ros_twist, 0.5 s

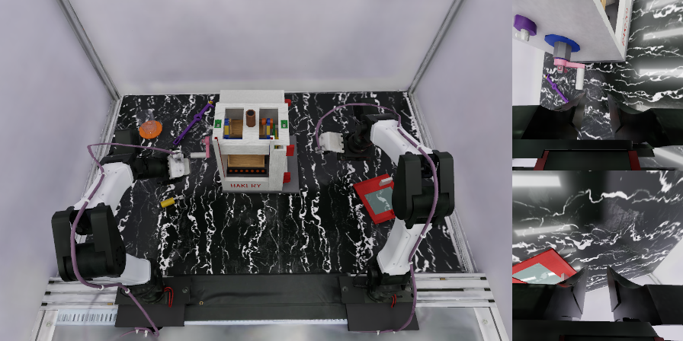R 409 -302 79, 30 9 -95, 95 2 30, 34. L 330 238 131, 37 -75 -55, -88 -10 -46, 43. Camera -183 11 959, 52 1 -86, 0 -100 -1

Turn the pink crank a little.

right_twist: {linear: {x: -0.066, y: -0.053, z: 0.015}, angular: {x: -0.36, y: 0.23, z: 0.29}}
right_gripper: {position: 0.035}
left_twist: {linear: {x: -0.040, y: -0.008, z: -0.049}, angular: {x: 0.00, y: 0.03, z: -0.06}}
left_gripper: {position: 0.042}
